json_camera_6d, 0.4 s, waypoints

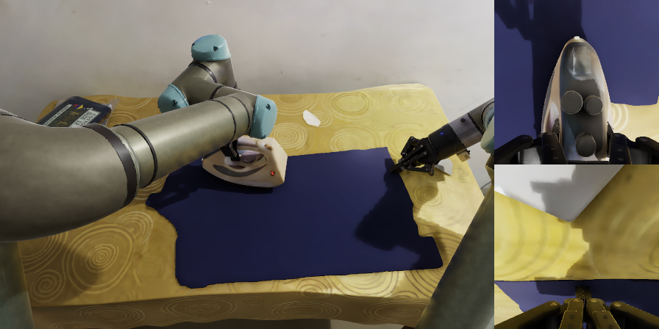R 411 13 936, -65 50 57, 4 77 -64, 2. L -27 -38 919, 16 63 76, 19 -77 61, 44. Camera 775, -7 -63 -77
{"right": {"position": [0.411, 0.013, 0.936], "rotation": [0.757, 0.396, 0.519, 0.037, 0.767, -0.640], "gripper": 0.002}, "left": {"position": [-0.027, -0.038, 0.919], "rotation": [-0.968, -0.048, 0.246, 0.192, -0.772, 0.606], "gripper": 0.044}}

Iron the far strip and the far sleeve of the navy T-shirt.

{"right": {"position": [0.410, 0.016, 0.937], "rotation": [0.757, 0.398, 0.519, 0.039, 0.764, -0.644], "gripper": 0.001}, "left": {"position": [-0.053, -0.032, 0.921], "rotation": [-0.969, -0.050, 0.242, 0.193, -0.768, 0.611], "gripper": 0.004}}
